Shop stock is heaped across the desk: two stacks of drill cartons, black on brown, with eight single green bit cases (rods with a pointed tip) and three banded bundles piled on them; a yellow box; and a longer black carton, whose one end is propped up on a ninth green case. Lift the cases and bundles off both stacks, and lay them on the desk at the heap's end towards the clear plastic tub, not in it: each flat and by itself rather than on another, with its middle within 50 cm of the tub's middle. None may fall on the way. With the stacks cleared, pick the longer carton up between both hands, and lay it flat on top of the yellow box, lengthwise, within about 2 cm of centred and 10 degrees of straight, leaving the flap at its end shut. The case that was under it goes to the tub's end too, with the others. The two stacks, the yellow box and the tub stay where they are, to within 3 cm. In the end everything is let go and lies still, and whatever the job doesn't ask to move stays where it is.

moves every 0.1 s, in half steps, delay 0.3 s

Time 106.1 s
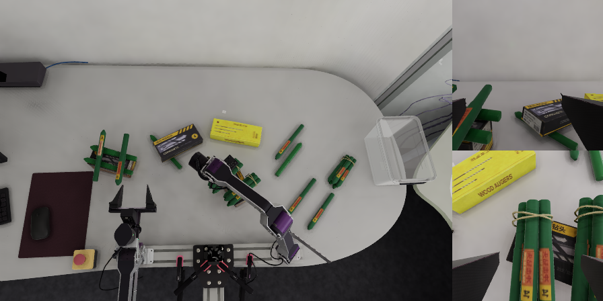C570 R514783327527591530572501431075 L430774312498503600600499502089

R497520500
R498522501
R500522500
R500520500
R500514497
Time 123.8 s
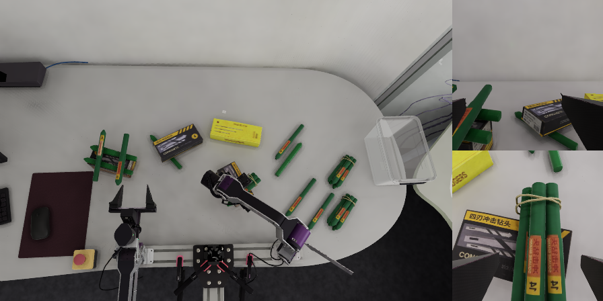C570 R529789313531591526565500424075 L430774312498503600600499502089

R505528507 L500498510
R510544507 L500498517
R515554507 L499502523
R513548505 L498504528
R511538502 L499506533
R508526501 L495508538488500501500
R507522503 L493510542483500500500
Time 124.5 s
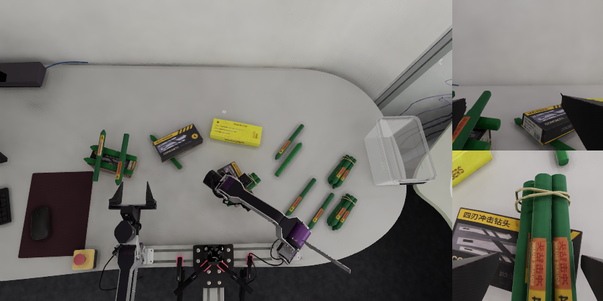C570 R530797315530592527565501424075 L430772316498500600600499502089

R506514501 L482508544473500500460
R503508500 L477508543464502501460
R503504500 L471506535462500502464
L469504529462500502484
L469504522462502502494
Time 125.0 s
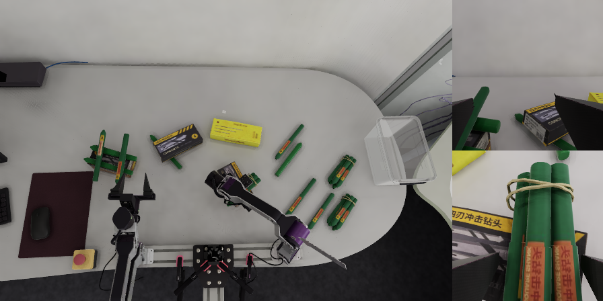C570 R531801315530592526565501424075 L428774325500517599600499500056

L469502519464500501500
L470502516464500501500
L473504517463502499500
L470504516463502499500
L470506516463502499500
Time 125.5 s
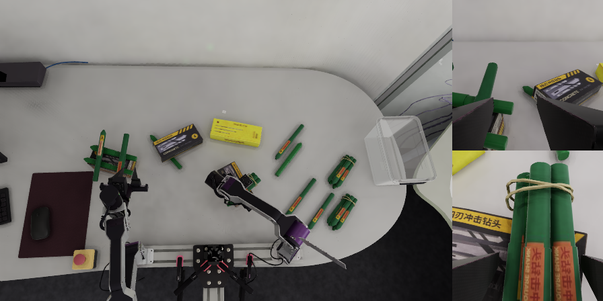C570 R531801315530592526565500424075 L421776329501547588600501498040

L471506518461502501500
L471506518462502502500
L471508518464502501500
L471510518461500501500
L472516520462500502500
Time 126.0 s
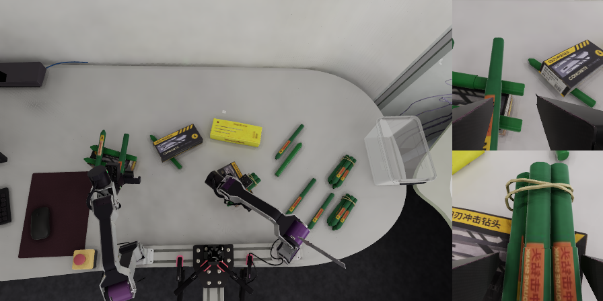C570 R531801315531591526565500424075 L416777332503573569600501495040

L475518520467502502500
L482516516476502500500
L489516513486500500500
L493516510493500500500
L496518508494500499500
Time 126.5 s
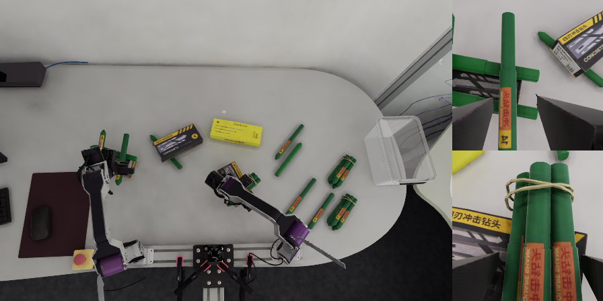C570 R531801315531591526565500424075 L410780335503589546600500494040

L496516508494502499500
L496516505493502500500
L497516507
L498512504
L498506501
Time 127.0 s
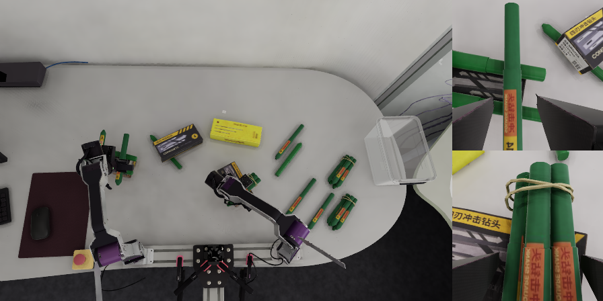C570 R531801315531591526565500424075 L409783337503591542600500494040

hold
hold
hold
R500500500500500500460 L499514508
R500500500500500500460 L499530516
R500480500500500500460 L502548516
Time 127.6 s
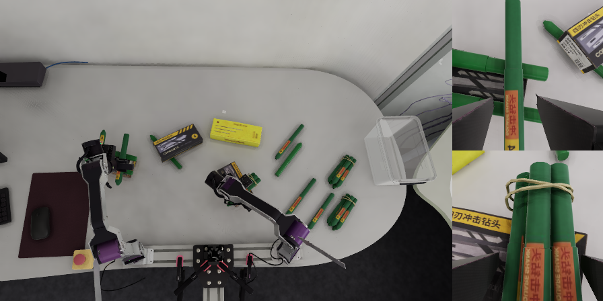C570 R531801315531591526565500424075 L409785337503591541600499494040

R502462499500500500460 L504558512
R506436501500500500460 L503548508
R507414510504498502460 L502536503
R504428512506498505490 L501520502
R526452516506498505490 L501516502
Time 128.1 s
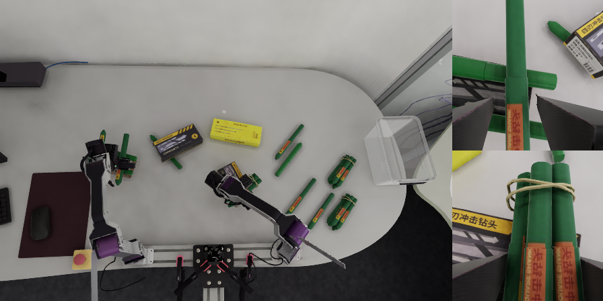C570 R532798314533591524565496424056 L408793341503591541600500493040

R549470517505496504490 L502516503
R567484519505498504490 L501512502497498500460
R569496522507498503490 L502508499497498500460
R571504521507498503490 L502490499499498498474
R571508521507498503490 L503478498499500498476
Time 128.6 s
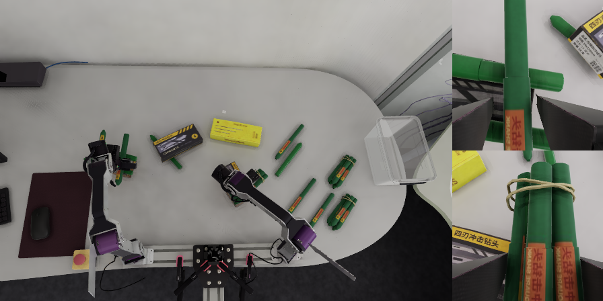C570 R540790317531592525568497427056 L408796342503591541600500493026

R568508520507498503490 L503456493500500500476
R568508520505498504490 L502436496503500500476
R568508520505498504490 L500424497507500503490
R569506522507498503490 L500424497507500503490
R568506523507498503490 L500450500
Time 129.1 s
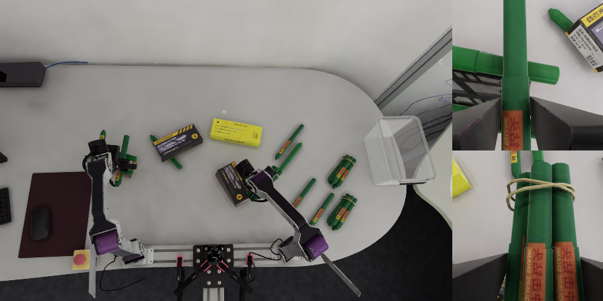C570 R556795321529592526572497431056 L409792339504593537600498493024

R568506523507500503490 L498472504
R568506523508500501490 L500490503
R567506526508498501490 L501494502
R567508526507498503490 L500494503
R567508526508500501490 L498494501
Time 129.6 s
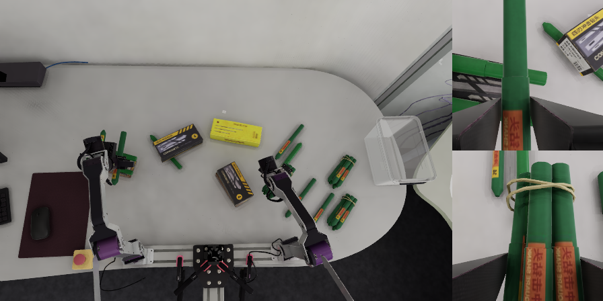C570 R572800325528592527575497434056 L409784339503592539600499493024

R566514524507500500490 L498492501
R562524525506500501490 L501492502
R549538521506500501490 L501494502
R537544518506500501490 L500494503
R520530511 L500492503
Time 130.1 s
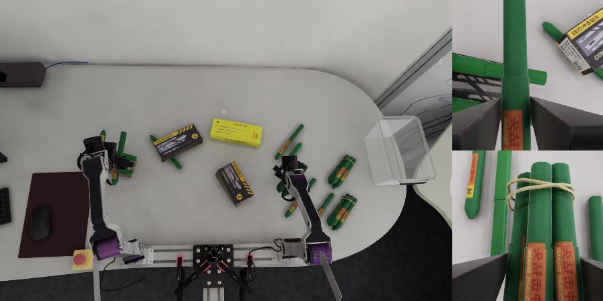C570 R587806329525592529578498438056 L409784339503592539600499493024

R510524510 L500492503
R503518515509500499490 L500492503
R503516515507500500490 L498492501
R503514510 L500492503
R502508513506500498490 L501494502
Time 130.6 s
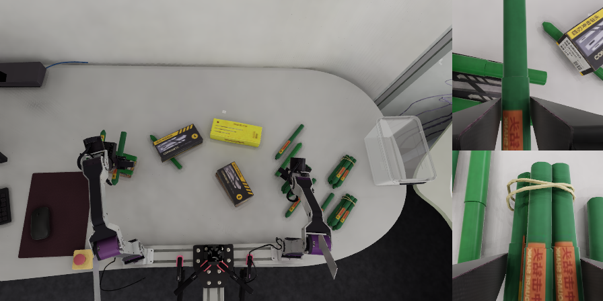C570 R592816330525592529578499438056 L409784339503592539600499493024

R502506516507500500490 L501494502
R500498514506500498490 L498494501
R500500514506500498490 L498494501
R500504510 L500494500
R501508509 L501494502
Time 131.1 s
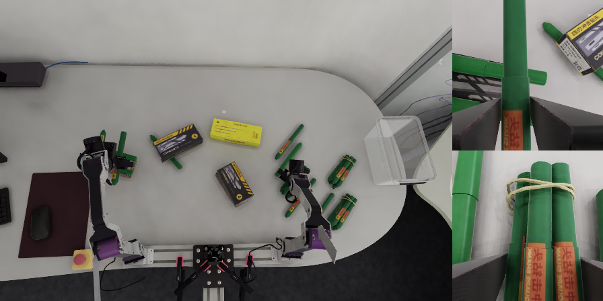C570 R592821330525592529578499438056 L409784339503592539600500493024

R499508506 L501494502
R499504506 L501494502
R498504504 L498494501
R498504501 L498494501
R498504501 L501494502
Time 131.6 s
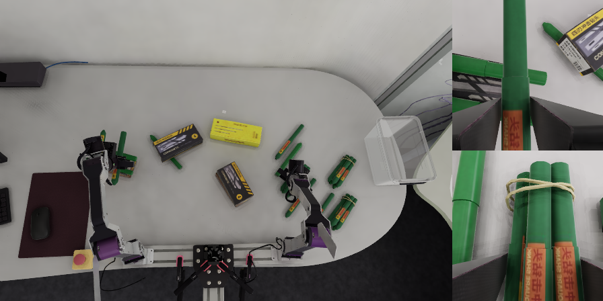C570 R593821332526591532578500437056 L409784339503592539600500493024

R498504501 L501494502
R498504501 L500494500
R497504502 L498496501
R498504501 L498494501
L501496502
L501494502
R498504501 L501496502
L500496500
L500496500
R498504501500500500514 L530494504501500494490
R498504501500500500513 L560494509501500487490
R497504500498500501511 L562494508501502487490
R497488500 L563494507502502486490
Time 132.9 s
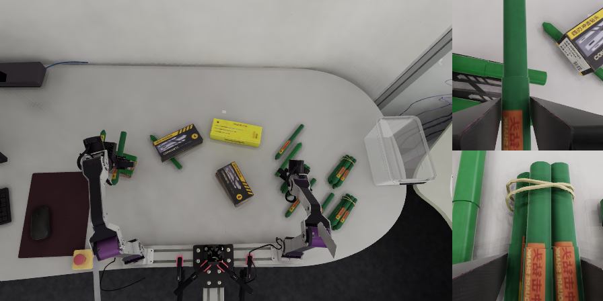C570 R593822332526591532578500437057 L410784339503592539600499494024

R497476500 L571494506501500484490
R497468500 L582494508500502483490
R491452504504498502500 L583494510503502483490
R486442505503496505500 L581494511503502483490
R484434509506496505500 L580494509502504482490
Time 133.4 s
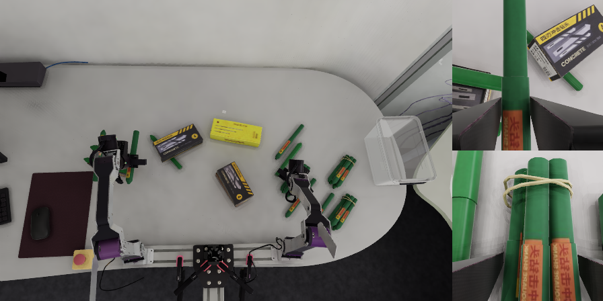C570 R593820331526592530578498437067 L426783340514591538599486495024

R477440516507494510500 L582494508500504483490
R467448519508490514500 L580496509500502483490
R465452520506490515500 L581496511503502483490
R463458521506488515478 L581496511503502483490
R460462523507488517478 L583496507500502483490
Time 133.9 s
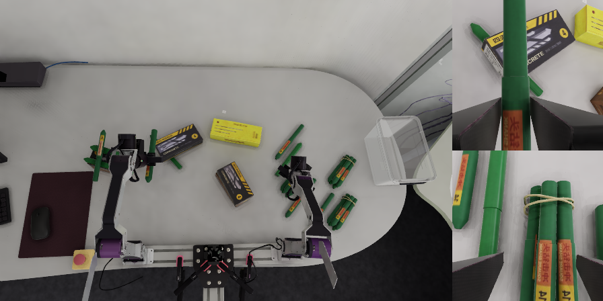C570 R588809333518593533580505441067 L445783342527589537596472496024

R461466521506488518488 L581498507500504483490
R461466521506486518500 L582496508502504482490
R462466522506486518500 L583494510502502482490
R462468522506488518500 L582496508500502483490
R461468521506488518500 L582496508500504483490
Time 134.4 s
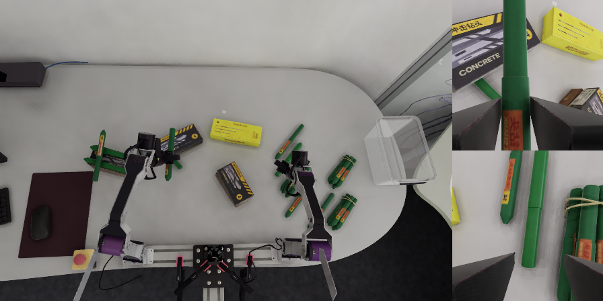C570 R579802338501593538584520450046 L463783344539584538591459496024

R459470519504486517500 L583494510502502482490
R462472519504486517500 L583494510502502482490
R461472521504488517500 L583494507502504482490
R459472519503488518500 L583494507502504482490
R459470519503488518500 L582494508500502483490
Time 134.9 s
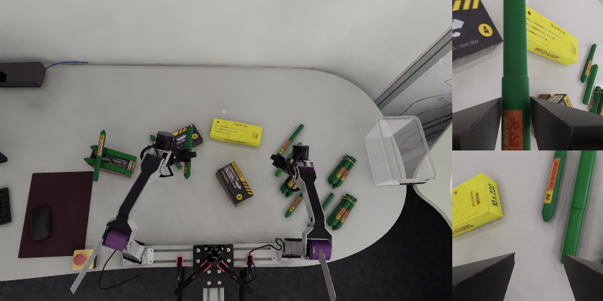C570 R570795343482589542585536460046 L481783346550578538585447497024

R461470521504486517500 L582494508500502483490
R461472521506486518500 L585494509501502480490
R461472518503488518500 L583494507501504480490
R462472519503488518500 L582494505502504482490
R459470519506486518500 L583494507502502482490
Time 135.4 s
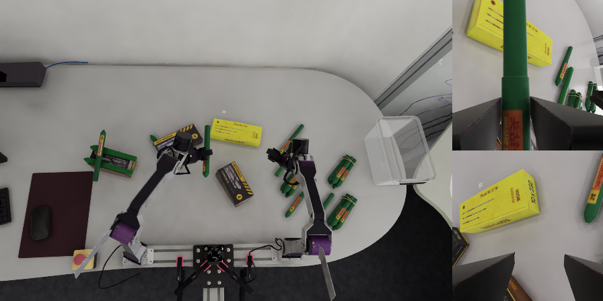C570 R560789348464583542582550471046 L500782348561570537576435498024

R459472519504486517500 L583492507502502482490
R458470520506486518500 L583492507502502482490
R456466524505486521500 L582494508502502482490
R463472521504488517500 L569494507501502484490
R463472521504488517500 L540494504501502492490
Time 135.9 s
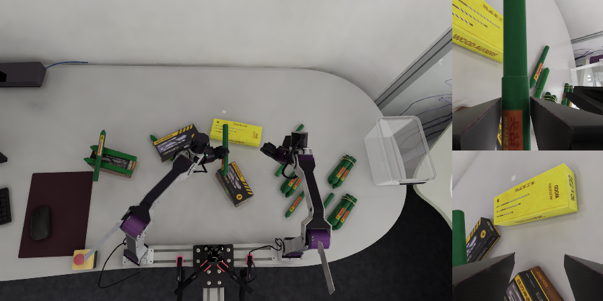C570 R551782352447575540576563481046 L518782350570561537566425498024

R462474519504488517500 L514492502
R467476519505490514500 L504488502
R475482513503492510500 L504486502
R478482511501494509500 L504486502
R480484509501494509500 L502486503
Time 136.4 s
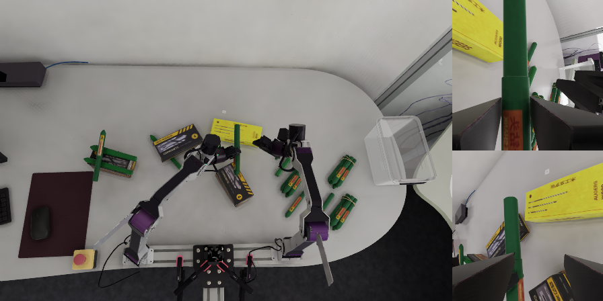C570 R542777357434565536567573491046 L527783350574557536562421498024

R483486507503494508500 L502486503
R485488506502496506500 L502486503
R485488506502496506500 L502486503
R485486506502496506500 L502486503
R486486505502496506500 L504488502
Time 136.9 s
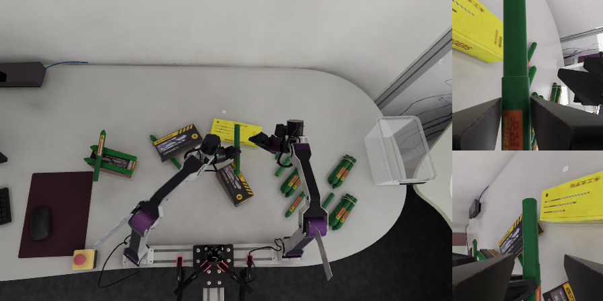C570 R539774359428561534563577495046 L527783350574557536562421498024

R491490504 L501490502
R494494502 L501496502
R497496500
R496494498
R496494498
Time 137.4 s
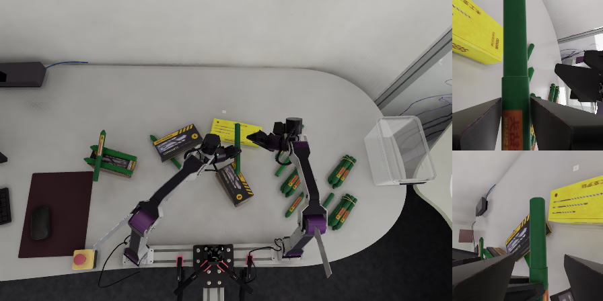C570 R537773360426558533561579498046 L527782351574556536561421497024

R496494498
R496494498
R497494500
R497494500
R500496500
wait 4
R488508504
R476518512500498500500
R463532517
R455544520497496500500
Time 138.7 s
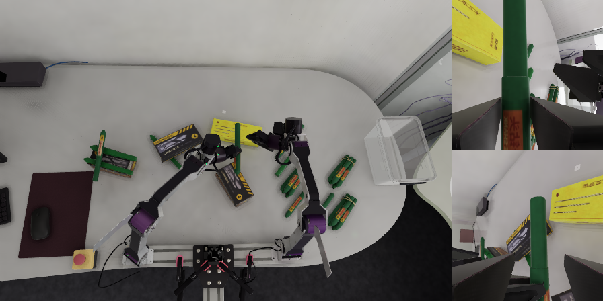C570 R536772361425557533560580498046 L527781351575556537561421497024

R460538516
R469532512
R480522509
R483516507
R491510504499500498460
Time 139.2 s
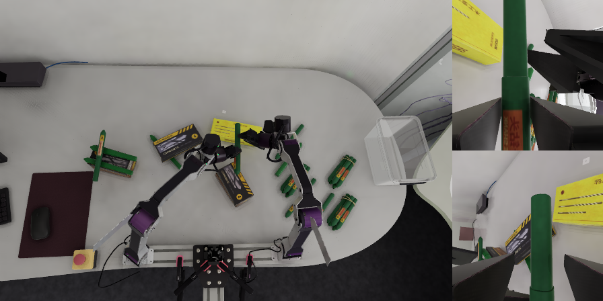C570 R527779364424557531560580499046 L527781351575556537561421497024

R496506501499500498460
R498504501500500500468
R498502501500500500477
R498502501500500500477
R498502501500500500477
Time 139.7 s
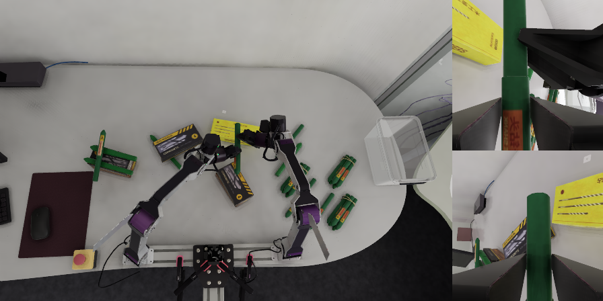C570 R525781365425558531560580499024 L527781351575556537561421497024

R497502500 L500500497500500500517
R497502500 L500500497500500500517
L499500498500500500515
L498508497
R498496501 L498508497
R500496500 L498508497
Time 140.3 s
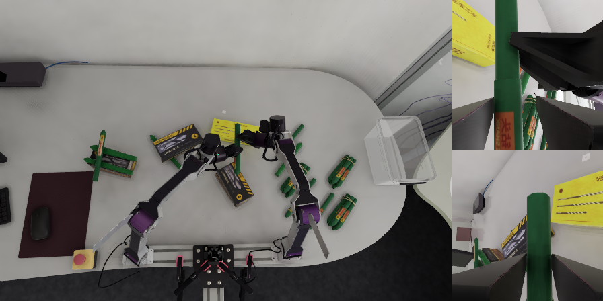C570 R525782365425558531561580498024 L527780351575554537560420496040

L498510497
R500496500 L483498490
L467486482
R524502503499504496490 L443480479499500506500
R547508504497506490490 L427484480500498510500
R561510503496508488490 L421490485498496511500
R569510505496510488490 L419502486498498514500
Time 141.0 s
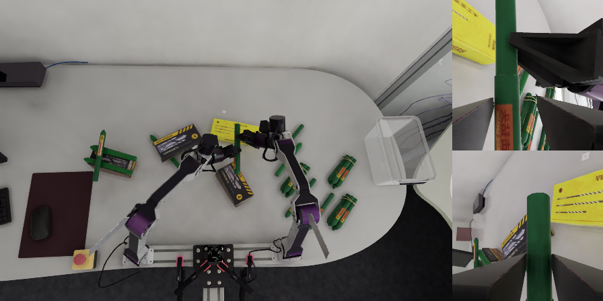C570 R526782365425559531561579498024 L523776349575554537560420495040

R574510504495512486490 L417508490500498517500
R577512504494512485490 L417514493500496517500
R577510504495512486490 L417514493500496517500
R578510506495512486490 L415514491498496518500
R577514504494512485490 L417514493497496517500
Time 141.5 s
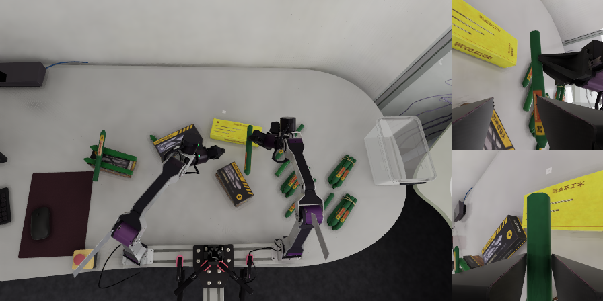C570 R542786366436569534570571489024 L505774347569561539568427494040

R577516504494512485490 L417512493499496516500
R576518503494510485490 L417514493499496516500
R576518503492510486490 L417514490499498516500
R578516503492512486490 L417514490497498517500
R578518503494512485490 L415514491497496517500
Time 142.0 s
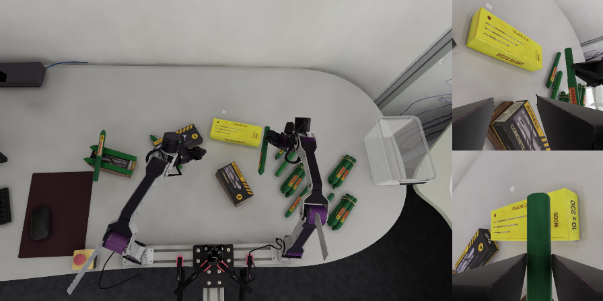C570 R559790367449578536577560480024 L486775347560568542577436494040

R576518503494512485490 L418512492499496516500
R574518501492510486490 L418514492499496516500
R577518502492510486490 L417514490497496517500
R578518503494512487490 L417514490497496517500
R577518502494512487490 L417514490497496517500
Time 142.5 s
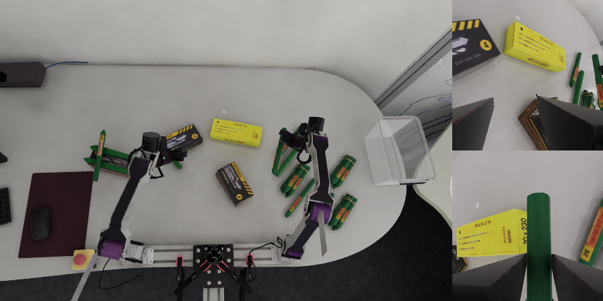C570 R577794367463585536582549470024 L468775346551574544584446492040

R577520502492510486490 L415512491499494516500
R576520500492510486490 L417512490499494516500
R577520502492512486490 L417512490499496516500
R576520500492512486490 L419514489497496517500
R576518500494510485490 L417514490496494515500
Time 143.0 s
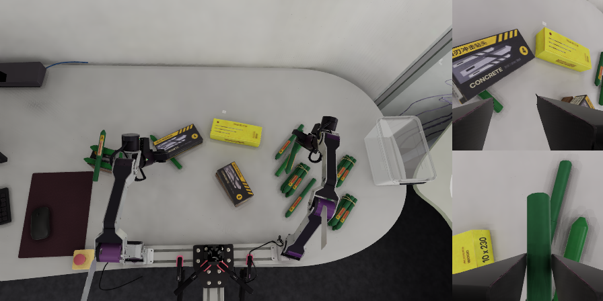C570 R595798368477591535584537461024 L449776345541578547590457493040

R576520500492510486490 L420512491496496515500
R576520500492510486490 L417512490499496516500
R577520502492510486490 L420514491499496516500
R576520500492510486490 L419516489496496515500
R578520499492510486490 L419516489495496513500
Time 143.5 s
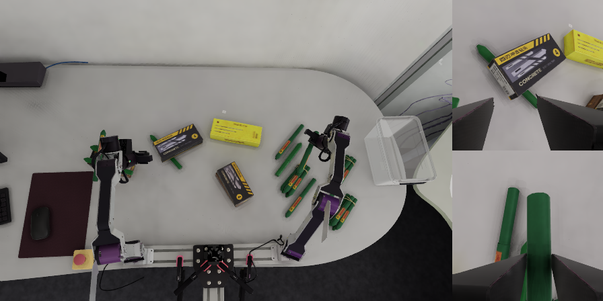C570 R613802369492594532584523451024 L431777344530582549595470493040

R576520500492510486490 L420514491495494513500
R576522500492512486490 L419516489496494515500
R576522500492510486490 L420514488498496514500
R575524498492510486490 L420514488498496514500
R559540497495508489490 L420514491498496514500
